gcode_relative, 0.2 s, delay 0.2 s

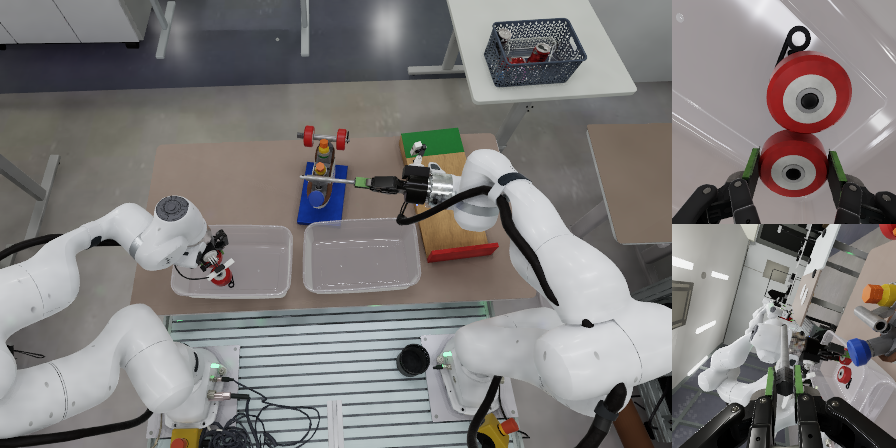R 379 -86 309, 16 99 1, 37 -6 -93, 17. L 308 350 27, 4 2 -100, -58 81 -1, 62. Camera -146 5 1179, 43 -3 -90, -5 -100 1

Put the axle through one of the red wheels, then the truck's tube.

T1 G91 G1 X0.0 Y0.0 Z0.0 A0.0 B0.0 C0.0 S0.3
T2 G91 G1 X10.9 Y-14.6 Z43.0 A0.0 B0.0 C0.0 S22.9
